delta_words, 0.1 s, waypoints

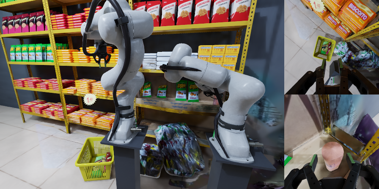R 665 363 1121, 73 53 44, 52 0 -86, 81. L -315 88 1072, -10 95 28, 91 -3 42, 38. Camera 1032, 0 29 96, 100 1 0

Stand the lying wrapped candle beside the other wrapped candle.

R left 29 up 4 near 18 tipright 1 open 1 L right 0 tipaway 0 close 1
